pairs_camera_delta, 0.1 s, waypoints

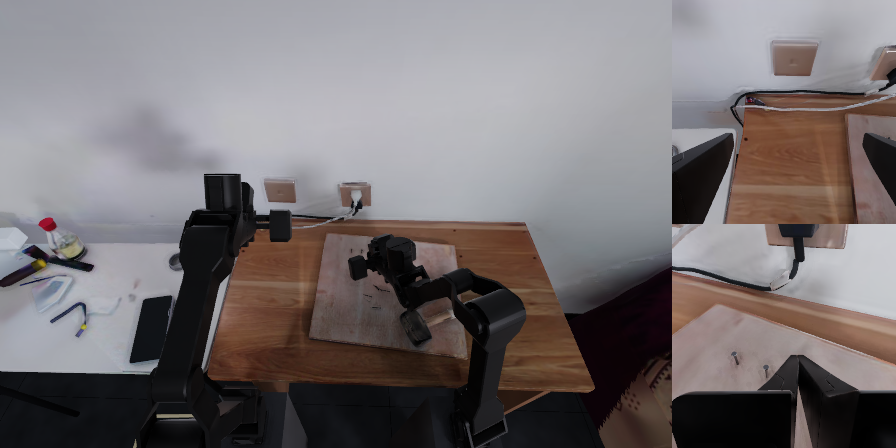R 101 69 964, -33 -37 87, 93 -28 23, 0. L -180 -9 732, 2 -17 99, 100 1 -1, 86. Camera 838, 0 -63 -77

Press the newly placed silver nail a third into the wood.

R: position x=+2 y=+20 z=+14 rotation rx=+0.6 ry=+0.0 rz=-0.2 | L: position x=+0 y=+0 z=+0 rotation rx=+0.1 ry=+0.0 rz=-0.1
